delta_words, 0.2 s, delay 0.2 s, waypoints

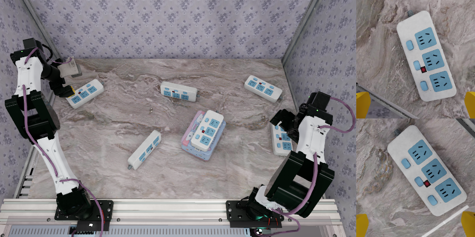R 408 803 436, 7 93 37, 74 20 -64, 92. L -460 798 668, 22 90 38, 37 28 -89, 92. Camera 932, 0 85 52, 100 0 0

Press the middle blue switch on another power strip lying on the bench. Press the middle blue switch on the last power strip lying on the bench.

R right 2 up 24 away 2 tipaway 3 ccw 1 tipright 1 open 1 L right 2 up 23 near 9 tipaway 1 tipright 1 open 1
